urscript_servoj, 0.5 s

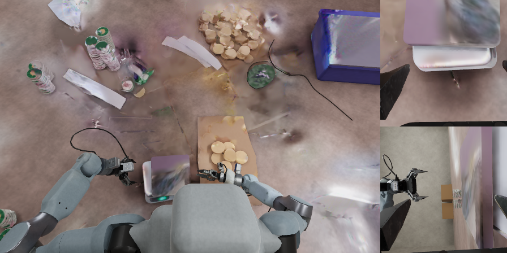R joints -47 56 -39 54 94 -26 -64, 314 -9 161, 19 98 0, 0 0 -100, 101. L joints 88 -14 -26 -104 -16 6 56, 299 307 243, 7 -50 -86, -99 -14 0, 101. Camera 23 45 1485, 40 -1 -92, -1 -100 1
servoj([-0.8201, 0.9781, -0.6762, 0.9418, 1.6360, -0.4581, -1.1223]) # right
rq_move(1) # right
servoj([1.5435, -0.2527, -0.4587, -1.8096, -0.2729, 0.1055, 0.9710]) # left
rq_move(0) # left

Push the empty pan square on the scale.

servoj([-0.8009, 1.0769, -0.7011, 0.7530, 1.5891, -0.4355, -1.2232]) # right
rq_move(212) # right
